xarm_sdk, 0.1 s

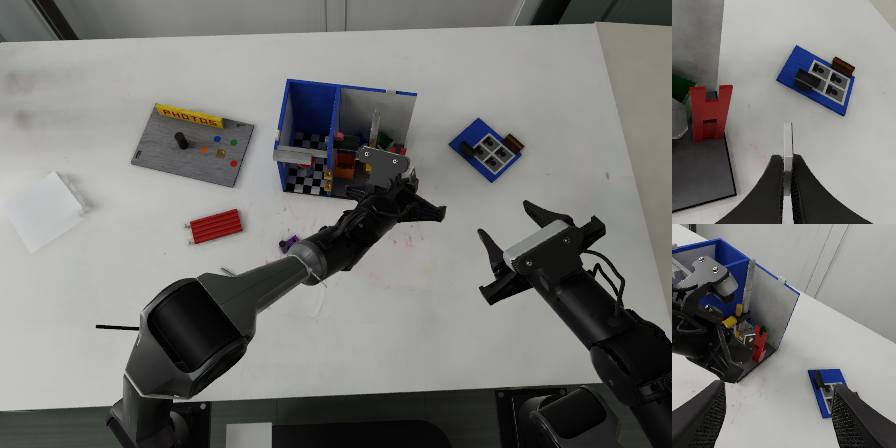R 241 -200 294, 83 32 -45, 46 -86 24, 62. L 374 -104 130, 62 -51 -60, -42 -86 30, 3. Camera 4 38 957, 35 -2 -94, -3 -100 1
right.set_servo_cartesian([241.0, -199.6, 293.6, 152.3, -59.4, 52.6])
right.set_gripper_position(527)
left.set_servo_cartesian([374.1, -104.3, 130.0, 153.6, -48.3, -5.9])
left.set_gripper_position(29)

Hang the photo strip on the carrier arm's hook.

right.set_servo_cartesian([231.3, -217.2, 294.0, 168.8, -64.3, 31.4])
right.set_gripper_position(532)
left.set_servo_cartesian([394.4, -95.7, 119.6, 163.0, -54.9, -3.2])
left.set_gripper_position(0)
